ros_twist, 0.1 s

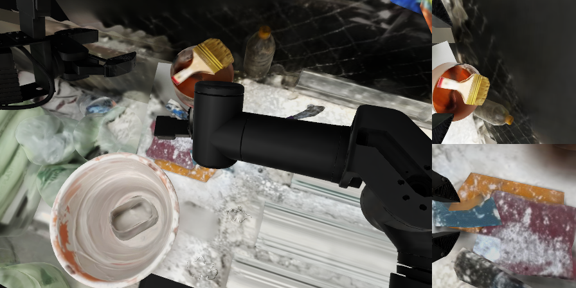R 409 75 47, 0 2 -100, 98 21 0, 43. L 521 311 271, 76 -33 -56, -33 -94 10, 108. Camera 208 12 766, 29 8 -95, 27 -96 0

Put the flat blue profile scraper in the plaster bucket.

right_twist: {linear: {x: -0.002, y: -0.006, z: -0.010}, angular: {x: 0.00, y: 0.00, z: 0.00}}
right_gripper: {position: 0.043}
left_twist: {linear: {x: 0.000, y: 0.000, z: 0.000}, angular: {x: 0.00, y: 0.00, z: 0.00}}
left_gripper: {position: 0.108}
